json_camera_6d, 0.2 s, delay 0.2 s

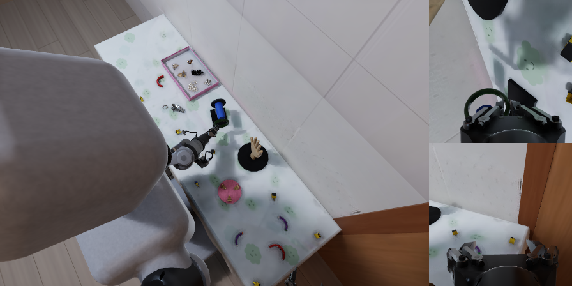R 305 430 760, 44 -41 80, 84 50 -20, 88. L 19 -80 1154, 50 -48 72, -62 39 68, 11. Camera 1105, 0 -38 -93
{"right": {"position": [0.305, 0.430, 0.760], "rotation": [0.316, -0.758, -0.571, 0.839, 0.504, -0.204], "gripper": 0.088}, "left": {"position": [0.019, -0.080, 1.154], "rotation": [0.605, 0.789, 0.101, -0.619, 0.387, 0.684], "gripper": 0.011}}

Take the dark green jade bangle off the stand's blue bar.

{"right": {"position": [0.305, 0.430, 0.760], "rotation": [0.316, -0.758, -0.571, 0.840, 0.504, -0.204], "gripper": 0.088}, "left": {"position": [0.021, -0.070, 1.148], "rotation": [0.606, 0.789, 0.101, -0.618, 0.388, 0.684], "gripper": 0.000}}
